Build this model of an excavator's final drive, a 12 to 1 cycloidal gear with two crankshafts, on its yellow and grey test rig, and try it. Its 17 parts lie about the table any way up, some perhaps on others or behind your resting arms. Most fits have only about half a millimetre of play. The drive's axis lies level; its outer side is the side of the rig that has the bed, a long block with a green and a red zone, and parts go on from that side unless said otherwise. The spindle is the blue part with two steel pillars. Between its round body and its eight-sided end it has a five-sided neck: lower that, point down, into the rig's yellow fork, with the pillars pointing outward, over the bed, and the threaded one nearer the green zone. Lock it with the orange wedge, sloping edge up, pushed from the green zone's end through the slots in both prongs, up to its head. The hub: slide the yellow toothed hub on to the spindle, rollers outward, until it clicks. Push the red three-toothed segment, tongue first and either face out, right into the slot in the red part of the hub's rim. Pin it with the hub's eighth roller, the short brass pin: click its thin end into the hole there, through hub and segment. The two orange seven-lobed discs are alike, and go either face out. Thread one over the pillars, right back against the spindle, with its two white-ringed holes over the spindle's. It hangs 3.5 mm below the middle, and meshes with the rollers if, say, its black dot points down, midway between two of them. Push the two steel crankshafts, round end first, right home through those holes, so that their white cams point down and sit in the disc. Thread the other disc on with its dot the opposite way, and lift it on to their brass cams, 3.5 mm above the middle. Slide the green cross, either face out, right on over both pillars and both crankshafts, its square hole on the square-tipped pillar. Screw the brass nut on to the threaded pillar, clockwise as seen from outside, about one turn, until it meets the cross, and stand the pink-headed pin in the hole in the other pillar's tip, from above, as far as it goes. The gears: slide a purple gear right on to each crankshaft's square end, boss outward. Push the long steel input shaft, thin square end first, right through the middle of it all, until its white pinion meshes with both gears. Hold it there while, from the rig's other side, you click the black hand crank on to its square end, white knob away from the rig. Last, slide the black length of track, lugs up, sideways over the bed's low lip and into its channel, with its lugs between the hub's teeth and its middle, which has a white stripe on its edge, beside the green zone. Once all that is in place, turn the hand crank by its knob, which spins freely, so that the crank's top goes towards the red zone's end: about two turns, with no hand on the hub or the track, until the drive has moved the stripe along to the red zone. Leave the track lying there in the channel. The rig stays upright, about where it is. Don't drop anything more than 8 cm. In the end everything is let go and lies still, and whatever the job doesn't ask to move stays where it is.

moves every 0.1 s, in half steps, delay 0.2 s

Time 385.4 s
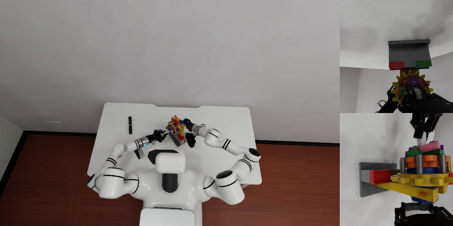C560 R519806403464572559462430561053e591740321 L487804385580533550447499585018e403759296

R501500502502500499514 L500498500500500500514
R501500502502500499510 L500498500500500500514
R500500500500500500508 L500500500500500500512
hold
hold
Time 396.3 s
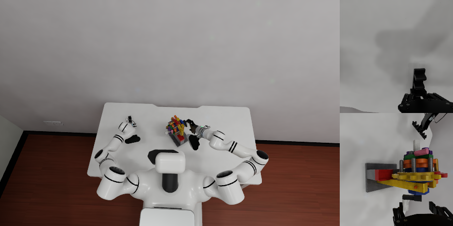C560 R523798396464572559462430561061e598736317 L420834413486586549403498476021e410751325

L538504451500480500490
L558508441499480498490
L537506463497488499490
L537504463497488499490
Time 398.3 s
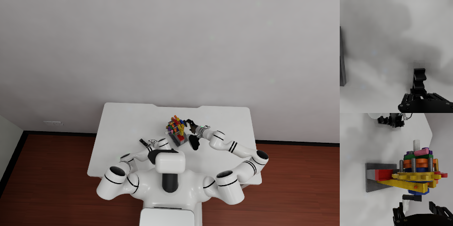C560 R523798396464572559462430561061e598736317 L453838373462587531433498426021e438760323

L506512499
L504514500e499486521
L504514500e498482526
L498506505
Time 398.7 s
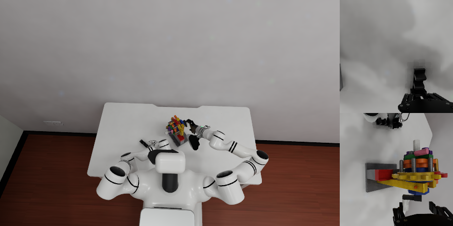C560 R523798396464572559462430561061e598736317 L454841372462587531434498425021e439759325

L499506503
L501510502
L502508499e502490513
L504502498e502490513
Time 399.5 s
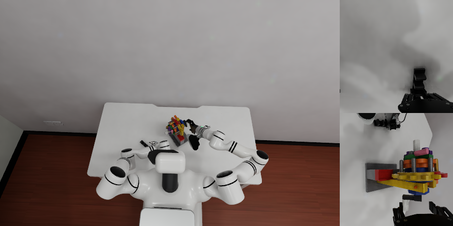C560 R523798396464572559462430561061e598736317 L454843373462587531433498426021e438756328

L501500502500500500514
L501500502500500500512
hold
hold
hold
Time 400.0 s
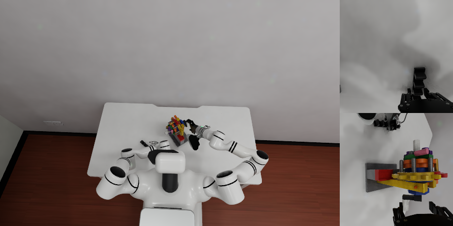C560 R523798396464572559462430561061e598736317 L454843373462587531433498426034e438756329

hold
L504496498
L504492495
L506490495
L504490495e499486516
L506486495e499482521
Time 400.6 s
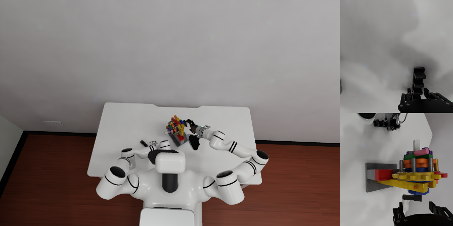C560 R523798396464572559462430561061e598736317 L454842373462587531433498426034e438755329

L504480498
L508472494
L512466489
L508478494
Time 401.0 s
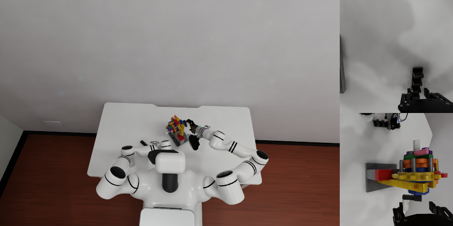C560 R523798396464572559462430561061e598736317 L456839371462587531433498426034e438754331

L502492499e502488513
Le499490512
L497498504
hold
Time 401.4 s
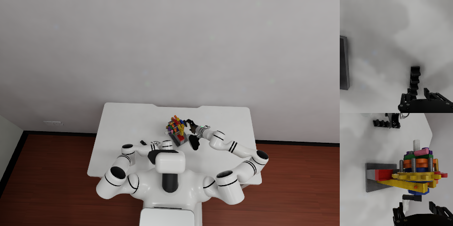C560 R523798396464572559462430561061e598736317 L458836370462587531433498426034e438752333

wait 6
L494500501504516498505
L487500505506532495505
L476502506506536495500
L475500508507534496500
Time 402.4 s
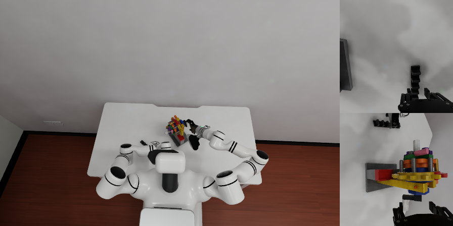C560 R523798396464572559462430561061e598736317 L457836370468587537425501434038e433752333

L477500507507534496500
L479500506506536495500
L477500507506536495500
L477500507507536496500
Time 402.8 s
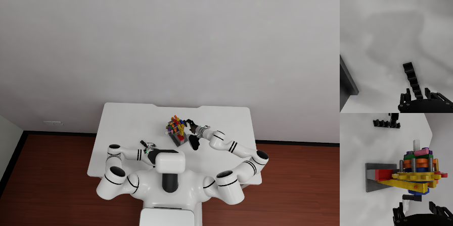C560 R523798396464572559462430561061e598736317 L453836372483586548410507457039e417749331

L477498507510536497500
L477498507510536497500
L477500507510534497500
L477500507513534498500
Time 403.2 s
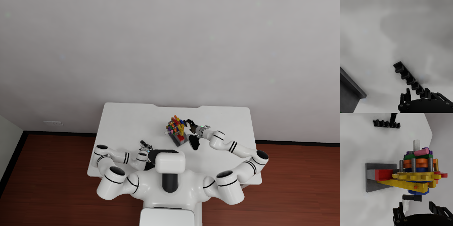C560 R523798396464572559462430561061e598736317 L450836373500583555402512483039e403743328

L478500505515534499500
L475500504515534499500
L476500506515534499500
L476500506516532501500
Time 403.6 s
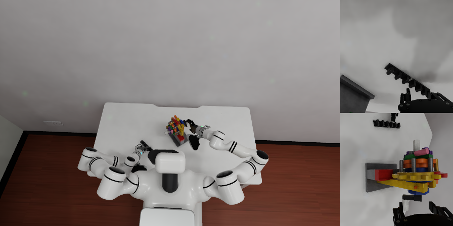C560 R523798396464572559462430561061e598736317 L447836374517577562401514509039e392738321

L477502503519532502500
L478500505519532502500
L475502504520534503500
L477502503521534503500
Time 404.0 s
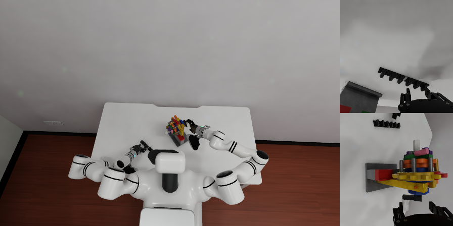C560 R523798396464572559462430561061e598736317 L443835375532569565406513533039e386736311

L483506497513520504500
L491502500513522504500
L493498504515524499500
L493496508518524504500
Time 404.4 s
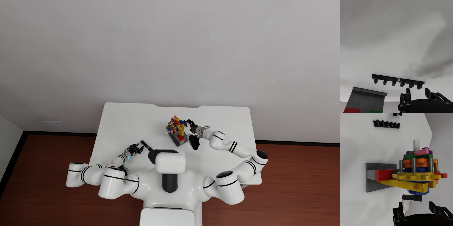C560 R523798396464572559462430561061e598736317 L439836375543562566413509548039e384737306

L496496509517524503500
L496498506515526499500
L495496507516524501500
L505496504509512500500
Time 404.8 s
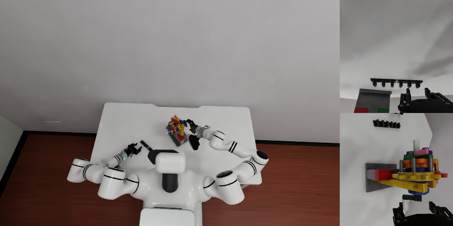C560 R523798396464572559462430561061e598736317 L436836376553555564422502563039e386738311

L507498501
L508498503
L504498503
L504498503
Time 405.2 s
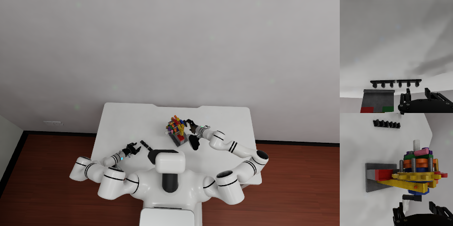C560 R523798396464572559462430561061e598736317 L436836376556553563425500567039e388739313

L504498503
L504498503
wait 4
L510510511
L519518520502500499500
L516512514
L514510511
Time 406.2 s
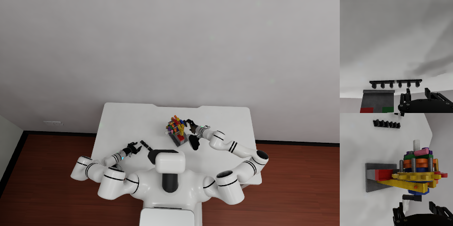C560 R523798396464572559462430561061e598736317 L438837378557553563426499567039e390741313

L512512514
L514512513501500497500
L508508507
L508506503
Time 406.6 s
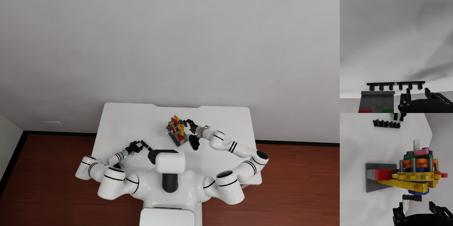C560 R523798396464572559462430561061e598736317 L440839381557552564425500567039e393744315

L508506507
L505506506
L505506506
L507506505
